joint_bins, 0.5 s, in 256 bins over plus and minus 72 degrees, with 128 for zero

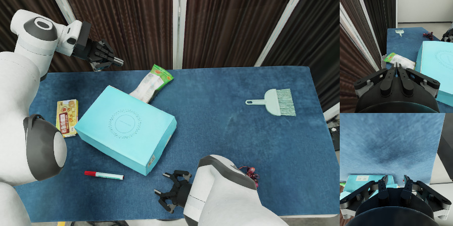R joints 52 11 -16 -159 143 137 -33, 313 34 39, 32 69 -65, -91 42 0, 50. L joints 9 53 7 -68 -58 94 80, 723 225 148, -2 -82 -57, -100 2 1, 1. Camera 220 -9 893, 38 4 -92, 6 -100 -2

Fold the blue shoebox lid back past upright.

131 135 130 135 131 128 129 18 128 128 128 128 128 128 128 1
